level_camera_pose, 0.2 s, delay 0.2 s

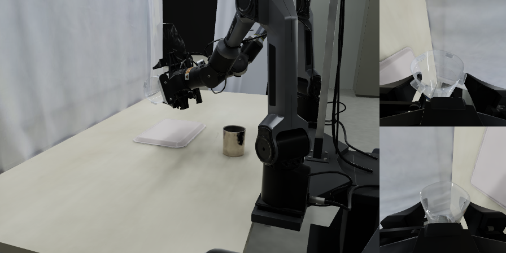R -58 229 1097, -96 28 6, 27 96 -11, 73. L -83 213 1019, -66 27 70, -25 -96 13, 99. Camera 425, 0 32 95, 100 1 0
R486557524404528506527596489073 L479553505434527570475404513099

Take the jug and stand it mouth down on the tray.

R485556525404526507525596490048 L491549493434527570478404517100
